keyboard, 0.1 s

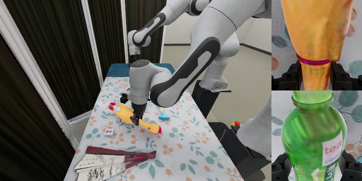R 13 464 883, 13 93 -35, 97 -5 23, 56. L 14 499 409, -1 100 0, 51 0 86, 32. Camera 550, 0 59 81, 100 0 0

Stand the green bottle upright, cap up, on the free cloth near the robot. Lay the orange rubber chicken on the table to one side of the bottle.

R> x40 L> d6 r10 s2 e2 x31
